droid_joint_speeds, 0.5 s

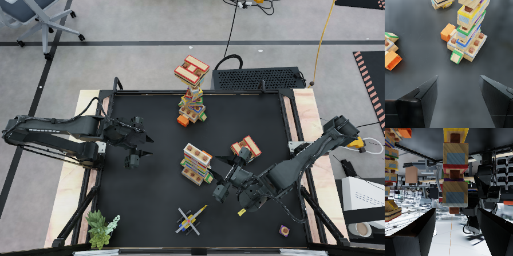R joints 35 92 74 -27 62 -140, -91 -54 265, 54 77 -33, -82 57 -1, 46. L joints -1 53 47 -39 -1 -1, -4 180 190, -1 -70 -71, -100 1 0, 45. Camera -295 17 1010, 41 0 -91, 0 -100 0

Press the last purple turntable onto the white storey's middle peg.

[0.01, 0.00, 0.00, -0.03, -0.06, 0.00, 0.42, 0.00, 0.00, 0.00, 0.00, 0.00, 0.00, 0.43]
